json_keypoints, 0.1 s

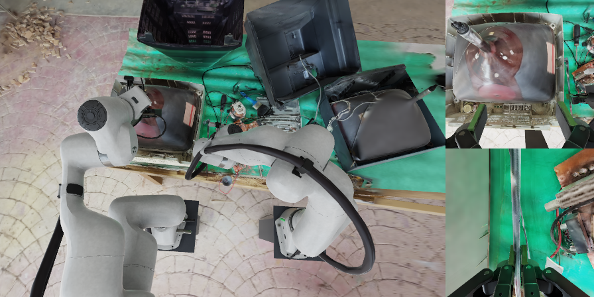R 332 141 29, 4 37 -93, 9 -93 -37, 10. L 350 358 410, 49 2 -87, 0 -100 -2, 91. Camera -30 52 1172, 32 1 -95, 6 -100 1
{"right": {"points": [327.9, 96.7, 140.1, 330.8, 155.3, 34.3, 333.5, 127.6, 23.3]}, "left": {"points": [291.0, 355.7, 515.0, 350.0, 302.3, 409.5, 349.7, 413.1, 411.5]}}

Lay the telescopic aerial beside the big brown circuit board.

{"right": {"points": [332.1, 97.9, 136.8, 335.7, 165.9, 34.9, 340.0, 119.6, 16.4]}}
